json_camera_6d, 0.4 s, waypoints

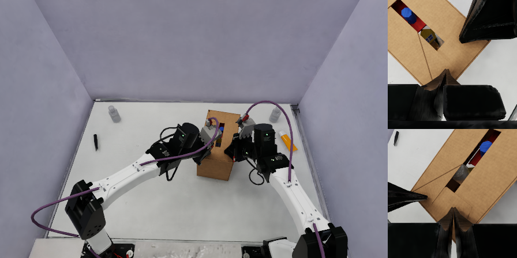R 128 83 879, -58 -21 79, 81 -16 56, 0. L 59 89 875, 72 -6 69, 52 70 -49, 0. Camera 980, -1 -56 -83
{"right": {"position": [0.128, 0.083, 0.879], "rotation": [-0.007, -0.965, -0.261, 0.814, -0.157, 0.559], "gripper": 0.000}, "left": {"position": [0.059, 0.089, 0.875], "rotation": [0.453, -0.711, -0.538, 0.519, 0.701, -0.489], "gripper": 0.000}}

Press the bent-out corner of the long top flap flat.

{"right": {"position": [0.139, 0.066, 0.837], "rotation": [-0.002, -0.961, -0.278, 0.814, -0.163, 0.557], "gripper": 0.000}, "left": {"position": [0.056, 0.079, 0.866], "rotation": [0.444, -0.714, -0.541, 0.534, 0.696, -0.480], "gripper": 0.000}}
